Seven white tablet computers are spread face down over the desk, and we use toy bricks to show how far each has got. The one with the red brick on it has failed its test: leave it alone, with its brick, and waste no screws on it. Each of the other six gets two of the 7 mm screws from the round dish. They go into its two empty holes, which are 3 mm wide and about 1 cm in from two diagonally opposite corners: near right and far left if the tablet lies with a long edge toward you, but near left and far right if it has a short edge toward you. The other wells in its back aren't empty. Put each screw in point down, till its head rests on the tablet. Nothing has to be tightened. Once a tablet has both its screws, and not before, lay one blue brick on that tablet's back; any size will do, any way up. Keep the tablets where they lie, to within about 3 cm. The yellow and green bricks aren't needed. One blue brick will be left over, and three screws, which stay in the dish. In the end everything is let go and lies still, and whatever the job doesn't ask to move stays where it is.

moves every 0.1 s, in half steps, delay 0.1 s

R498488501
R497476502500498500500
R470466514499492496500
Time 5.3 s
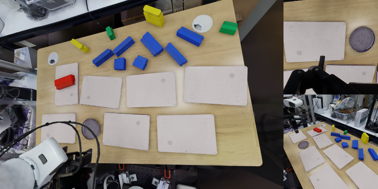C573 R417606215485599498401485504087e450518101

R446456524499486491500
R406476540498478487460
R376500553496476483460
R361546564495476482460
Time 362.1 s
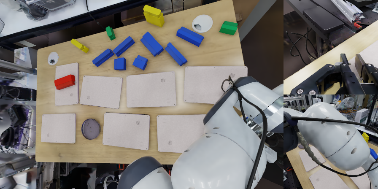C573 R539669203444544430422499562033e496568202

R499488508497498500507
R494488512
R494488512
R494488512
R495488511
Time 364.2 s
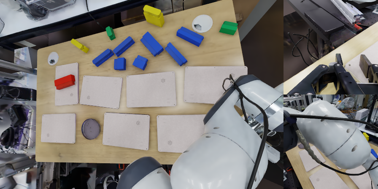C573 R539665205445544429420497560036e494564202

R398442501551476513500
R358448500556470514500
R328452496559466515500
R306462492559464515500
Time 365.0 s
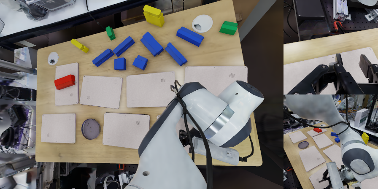C573 R497656211460570441409465520036e469525184

R287486486557462511500
R288488488556462510500
R291490488555460508500
R295494488553458506500
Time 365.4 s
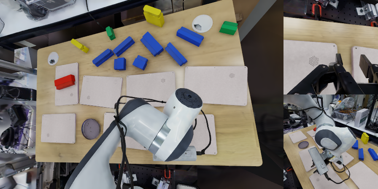C573 R471655213467579449409460497036e458515171

R298496488552458505500
R303498487548456503500
R310500487547456501500
R317504490546452499500
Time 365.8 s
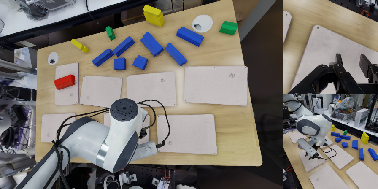C573 R436654216478590462414463464036e448510157

R321506492546452499500
R326510493545450498500
R330514495541448496500
R338520499540448491500
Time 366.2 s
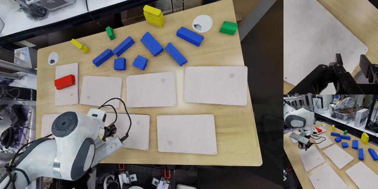C573 R407655217488596476428475435036e441509152

R343526503539446490500
R369536505535448487500
R388542508529450489500
R425546509520462491500
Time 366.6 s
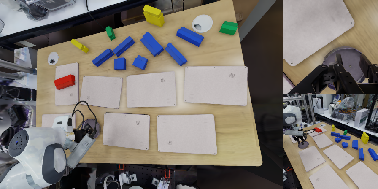C573 R386658218500600492448493415036e436511155

R450546509515470494500
R472542505509480496500
R484536502506486498500
R490530497504492499500
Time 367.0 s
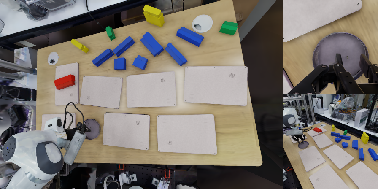C573 R382663219504600496456498410036e434513161

R494524495506494501500
R497518495504496502500
R498516494
R501510494
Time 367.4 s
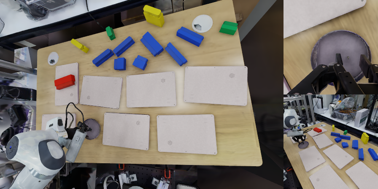C573 R381665219504600497458499409036e433514165

R501508494
R501506494
R501506494
R503506493
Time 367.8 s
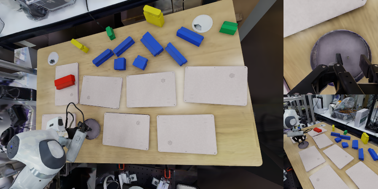C573 R381665220504600497458499409036e432514165

R504506492
R506504491
R505502494
R505500497
